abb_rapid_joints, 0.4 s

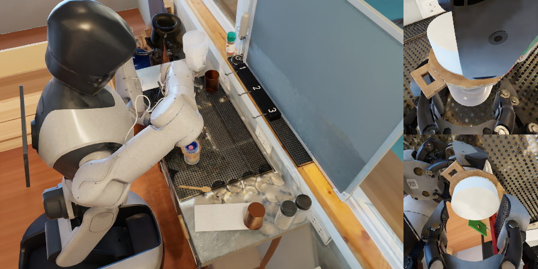R joints 46 -91 -28 -93 49 24 66, 322 51 108, -1 0 -100, 77 -64 0, 68. L joints 3 -37 48 -129 14 39 42, 332 48 44, 70 -70 -12, -71 -71 0, 63. Camera 106 -749 1082, 22 58 -78, 93 -36 0
T_ROB_R: MoveAbsJ [45.6,-90.9,-28.2,-92.7,49.5,24.3,65.7], vmax, fine, tool0;
T_ROB_R: g_MoveTo 68.3;
T_ROB_L: MoveAbsJ [2.9,-37.4,47.6,-128.8,14.3,39.1,42.2], vmax, fine, tool0;
T_ROB_L: g_MoveTo 62.8;

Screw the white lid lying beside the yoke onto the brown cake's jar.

T_ROB_R: MoveAbsJ [45.3,-90.8,-27.5,-92.7,36.8,-2.6,68.3], vmax, fine, tool0;
T_ROB_R: g_MoveTo 66.7;
T_ROB_L: MoveAbsJ [2.9,-37.4,47.6,-128.7,14.3,39.1,42.3], vmax, fine, tool0;
T_ROB_L: g_MoveTo 22.8;
